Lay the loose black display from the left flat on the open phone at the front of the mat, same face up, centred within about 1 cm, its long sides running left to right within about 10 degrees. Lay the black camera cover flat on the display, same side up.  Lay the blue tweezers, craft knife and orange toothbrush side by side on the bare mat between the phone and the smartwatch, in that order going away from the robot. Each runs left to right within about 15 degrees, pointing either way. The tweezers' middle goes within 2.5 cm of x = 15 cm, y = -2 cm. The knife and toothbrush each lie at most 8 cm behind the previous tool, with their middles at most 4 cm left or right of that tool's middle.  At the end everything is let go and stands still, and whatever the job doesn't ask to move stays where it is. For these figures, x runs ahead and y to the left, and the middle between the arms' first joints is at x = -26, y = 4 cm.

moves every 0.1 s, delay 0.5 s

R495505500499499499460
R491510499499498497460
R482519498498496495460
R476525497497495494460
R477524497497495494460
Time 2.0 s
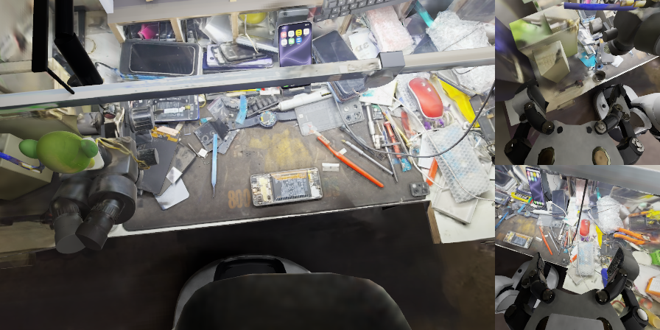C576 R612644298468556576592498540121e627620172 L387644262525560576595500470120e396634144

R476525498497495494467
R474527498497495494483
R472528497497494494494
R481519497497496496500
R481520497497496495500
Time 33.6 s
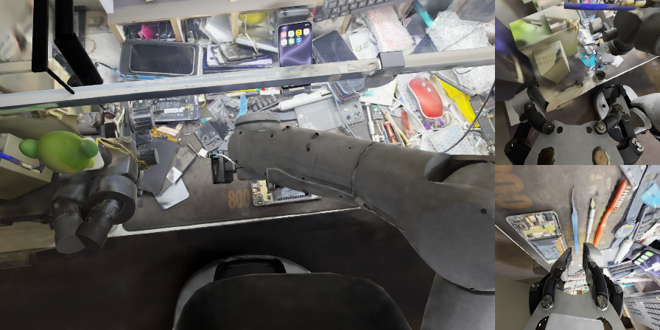C576 R515700302516597517492484598020e557590259 L387644262525560576595500470120e396634144

R484496505504489507500
R480495506505486508500
R479495507506485509500
R479496506506485509500
R480496506505485509500
R479496506505485509500
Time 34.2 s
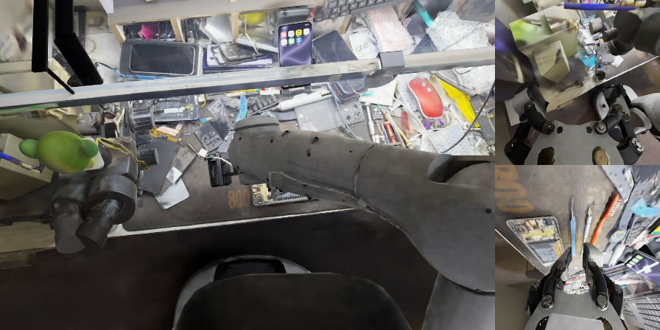C576 R511700304509597521484480597020e558590259 L387644262525560576595500470120e396634144

R479496506505486509500
R479497505505485509500e514509507
R479497505506485509500e514511507
R479498505505486509500
R478499505505485509500
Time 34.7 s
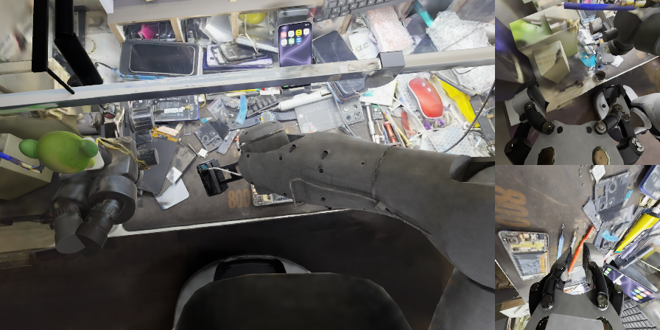C576 R500698308486594531462466586020e563589259 L387644262525560576595500470120e396634144

R479500507505485509500
R481502507505486508500
R481503508505486508500
R481504507505486509500
R482506508506486509500e503522512
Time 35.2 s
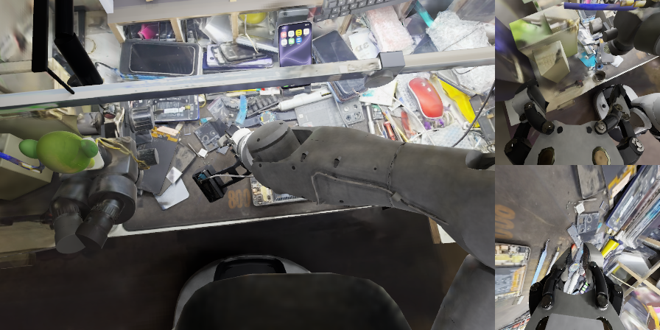C576 R488696311461586533447450568020e569593262 L387644262525560576595500470120e396634144

R482508508505486508500
R481509507504487508500
R484509506505488507500
R488510504503491505500
R491508504502493503500
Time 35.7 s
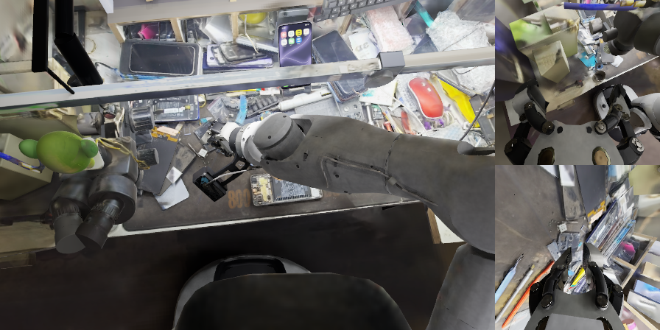C576 R476696314439574527440434545020e570600266 L387644262525560576595500470120e396634144

R492506503502494503500
R494505503502495503500
R495506502502496502500
R495505502501497502500
R496504501501497501500
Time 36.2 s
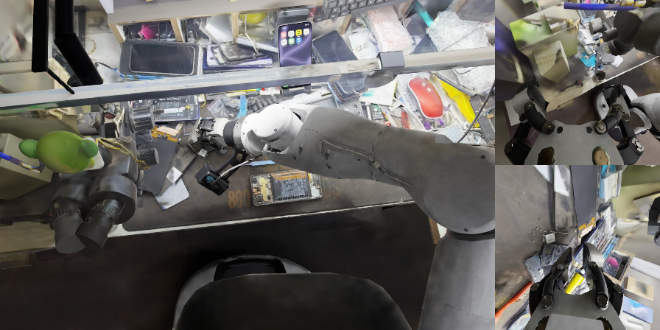C576 R468699316425563518442423527020e568610271 L387644262525560576595500470120e396634144

R497503502501497501500
R496503501501497502500
R497504501
R498503500
hold
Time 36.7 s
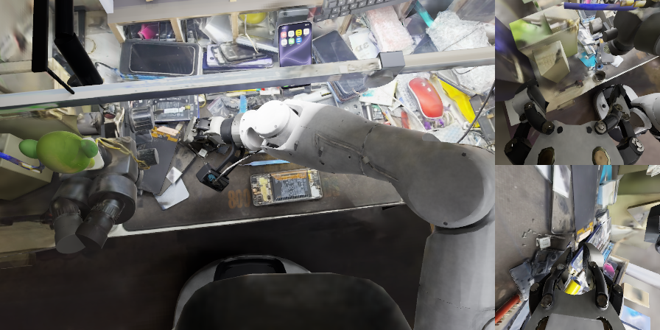C576 R464701317420559513444420520020e566615272 L387644262525560576595500470120e396634144

hold
hold
hold
R496504500
R492507501
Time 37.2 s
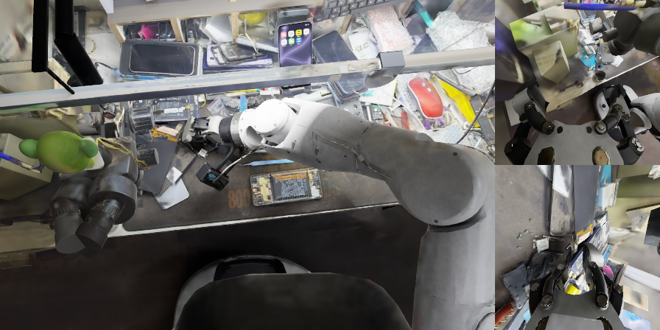C576 R463702318419557512445418517020e565617273 L387644262525560576595500470120e396634144

R488508501
R487507502
R488504503
R490502503
R494500502500500500480
R497499500500500500480
R499499500500500500492
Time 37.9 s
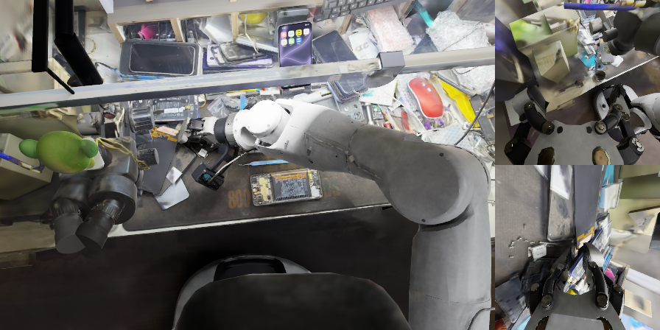C576 R460704318419558511444419517020e562619274 L387644262525560576595500470120e396634144

R499499500500500500495
R499499500500500500495
R499499500500500500495
R501495499501500503495
R502490499502500505495
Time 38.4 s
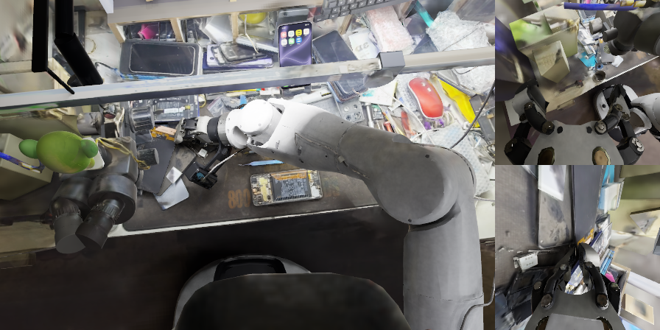C576 R457705319419558511444419517006e559621274 L387644262525560576595500470120e396634144

R505481500503500508495
R506472500504500512496
R506477500503501510496
R504485499502501506496
R502492499501500503496
R501496501
R501498501
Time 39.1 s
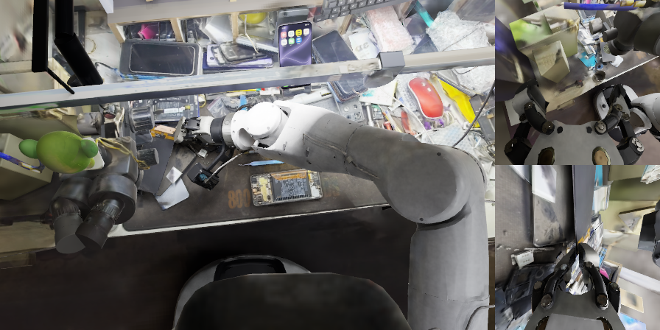C576 R457700318414549513453413514005e563620274 L387644262525560576595500470120e396634144

R500498501
hold
hold
hold
R506499499501502501496
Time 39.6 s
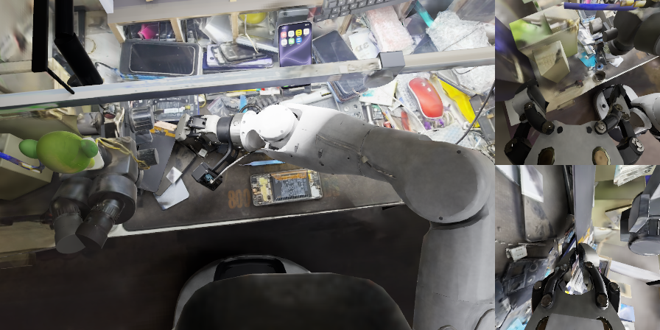C576 R458695318410542514459409513005e568619274 L387644262525560576595500470120e396634144

R511500497501504501496
R523503492500509500496
R531503489501512501496
R522503490500508501496
R523503490500508501496
R530501490501512501496
R530504488500511501496
R529503487500511501496e521499493
R533504487500513501496
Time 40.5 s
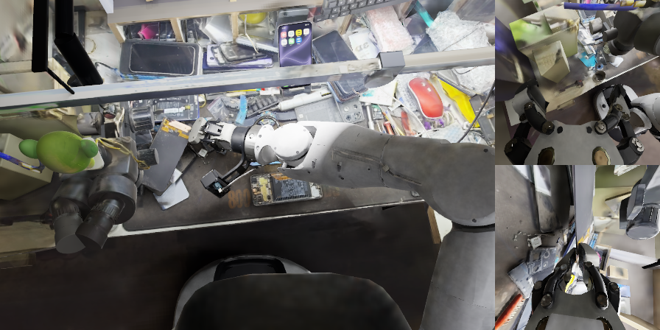C576 R467694316412539527464408516005e575616272 L387644262525560576595500470120e396634144

R529503487500511502496
R529504487500511501496
R533504487501513501496
R529504487500511501496
R529505485500511501496
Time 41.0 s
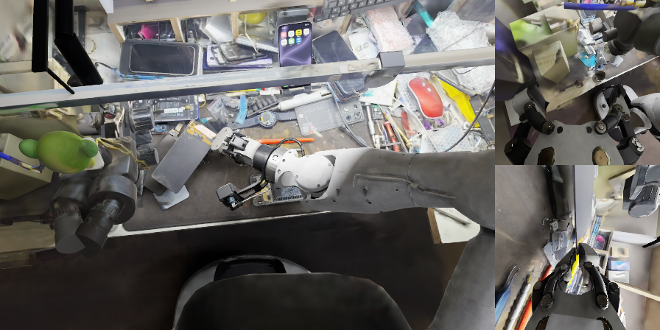C576 R482695312419536546470407520005e584614269 L387644262525560576595500470120e396634144

R532503484501513501496e517512495
R528506483500511500496e520516495
R527507483500512501496
R530506481501513501496
R527508480500511501496e518523495
